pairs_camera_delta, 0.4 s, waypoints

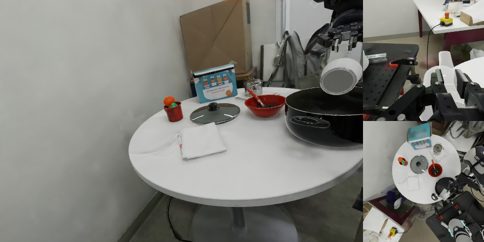R 408 -188 442, -56 65 -50, -71 -7 70, 22. Camera 345, -22 -90 -39

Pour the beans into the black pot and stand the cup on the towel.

position x=+3 y=-5 z=+22 rotation rx=-10.9 ry=-2.8 rz=+14.3 grip=-22
